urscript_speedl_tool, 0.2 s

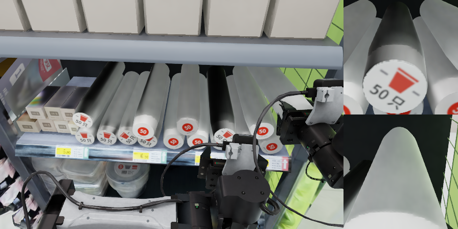R 259 290 418, -6 -3 100, 100 -2 6, 50. L 129 387 376, 9 0 100, 100 2 -9, 87. Camera 469, 0 61 79, 100 0 0

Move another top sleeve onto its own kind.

speedl(in_tool([0.000, 0.000, 0.000, 0.00, 0.00, 0.00]), a=5) # right
rq_move(176) # right
speedl(in_tool([0.019, 0.002, 0.084, -0.05, 0.00, 0.05]), a=5) # left
rq_move(29) # left
